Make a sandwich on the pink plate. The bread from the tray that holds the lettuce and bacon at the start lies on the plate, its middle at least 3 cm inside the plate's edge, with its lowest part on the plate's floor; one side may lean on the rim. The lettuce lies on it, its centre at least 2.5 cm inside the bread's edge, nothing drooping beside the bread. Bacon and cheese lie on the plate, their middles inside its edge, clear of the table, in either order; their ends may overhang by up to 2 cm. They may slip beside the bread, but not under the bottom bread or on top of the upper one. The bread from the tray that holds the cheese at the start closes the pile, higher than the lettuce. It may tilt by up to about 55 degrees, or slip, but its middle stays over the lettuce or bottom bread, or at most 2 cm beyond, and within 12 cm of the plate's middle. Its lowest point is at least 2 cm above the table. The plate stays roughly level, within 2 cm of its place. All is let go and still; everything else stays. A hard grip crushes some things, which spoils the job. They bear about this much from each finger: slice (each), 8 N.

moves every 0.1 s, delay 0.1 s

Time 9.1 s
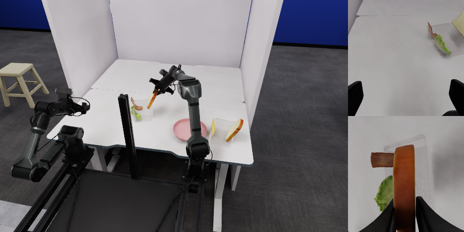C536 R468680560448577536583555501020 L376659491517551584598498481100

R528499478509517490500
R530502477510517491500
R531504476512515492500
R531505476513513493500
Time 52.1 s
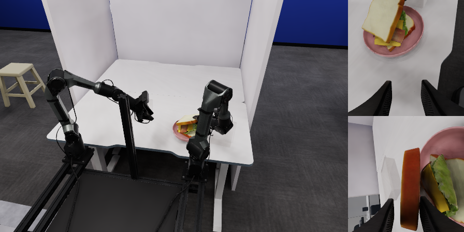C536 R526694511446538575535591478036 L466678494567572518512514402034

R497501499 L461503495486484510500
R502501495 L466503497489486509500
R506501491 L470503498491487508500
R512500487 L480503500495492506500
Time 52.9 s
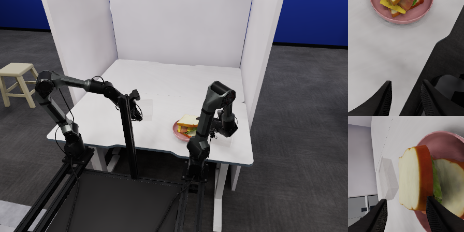C536 R532695506447539576535591478044 L451677491555582517534497406034

R512476486498500498500 L497502503
R508468487496503496500 L497502502
R505468487496504495500 L498502501
R503472489496505495500
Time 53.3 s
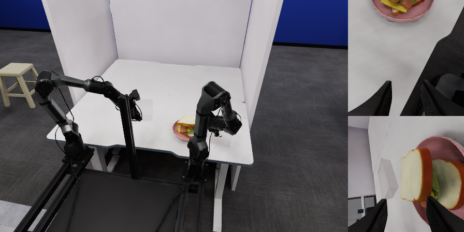C536 R535689501450543575538589474044 L451677492554583517533498406034

R502481492497503497500
R501485493498503497500
R501486493498503497500
R501486493498503497500
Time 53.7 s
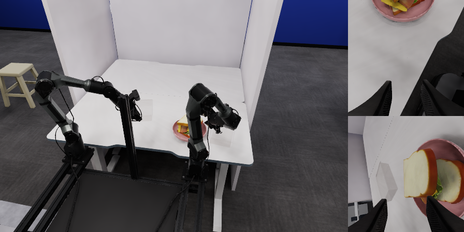C536 R536683499457548576541586469044 L451678492553583518533499406034

R500488493497502497500
R501490493497502497500
R501490494498502497500
R501490494498502498500
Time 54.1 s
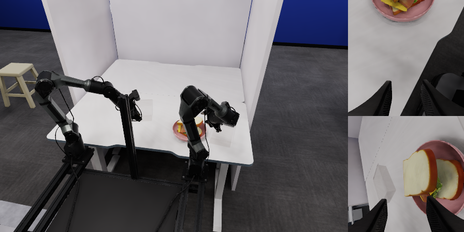C536 R536679497461552576543583465044 L451678492553583518533499406034

R501490495498502498500
R501492496
R501495498
R501496499
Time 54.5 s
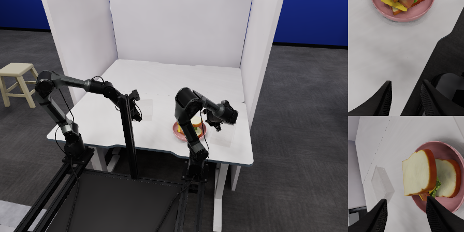C536 R536678496464554576544582463044 L451678492553583518533499406034

R502497499
R502497499
R501497499
R501498499
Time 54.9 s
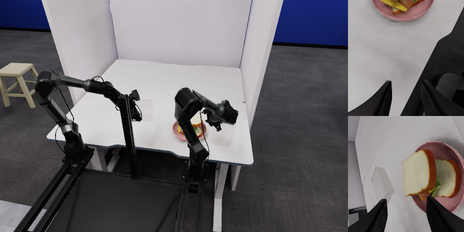C536 R536677496464554576544582463044 L451678492553583518533499406034

hold
hold
hold
hold
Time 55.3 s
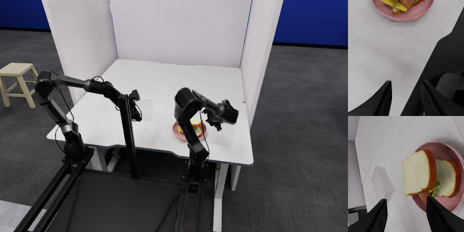C536 R537677495464554576544582463044 L451678492553583518533499406034

hold
hold
hold
hold
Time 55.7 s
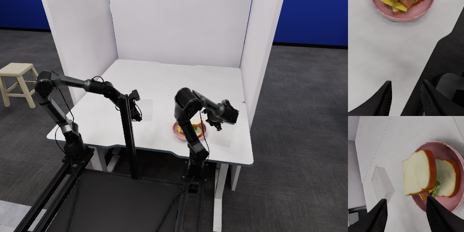C536 R537677495464554576544582463044 L451678492553583518533499406034

hold
hold
hold
hold
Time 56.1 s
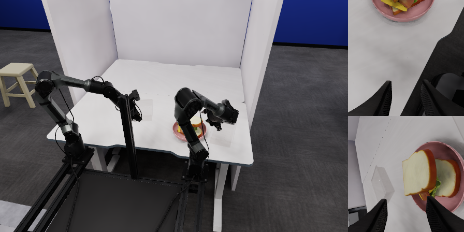C536 R537677495464554576544582463044 L451678492553583518533499406034

hold
hold
hold
hold
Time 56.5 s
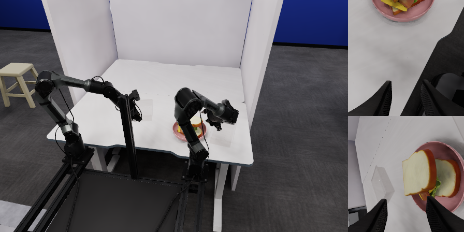C536 R537677495464554576544582463044 L451678492553583518533499406034

done
